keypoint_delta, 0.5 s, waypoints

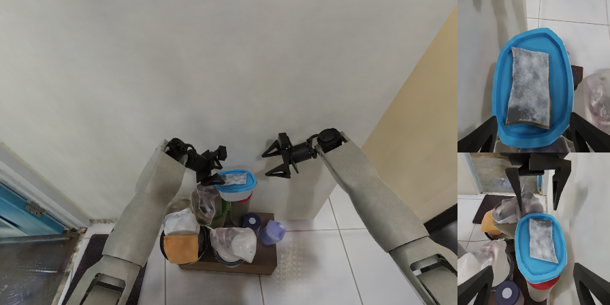R 127 625 452, -88 48 -5, -6 0 100, 73. L -33 691 454, 66 75 7, 12 -1 -99, 66. Base. Camera 1318, 0 78 63, 100 1 0

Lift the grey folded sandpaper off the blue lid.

R501500500500500505500500496 L499502503499501497498499506 B500500500
